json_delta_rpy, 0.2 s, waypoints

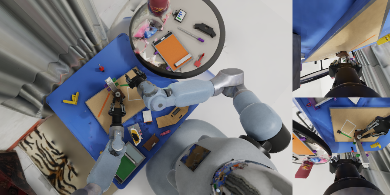R 532 -113 176, 69 -13 -71, 19 98 0, 39. L 517 8 54, 66 -66 -34, 75 61 27, 26. Camera 267 52 1304, 10 -11 -99, -73 -69 0

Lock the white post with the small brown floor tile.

{"right": {"position": {"x": 0.3, "y": -0.7, "z": 0.1}, "rotation": {"roll": 0.0, "pitch": 0.0, "yaw": 0.1}}, "left": {"position": {"x": -1.6, "y": -2.7, "z": -7.7}, "rotation": {"roll": 4.4, "pitch": -0.6, "yaw": 0.5}, "grip": 0.00}}
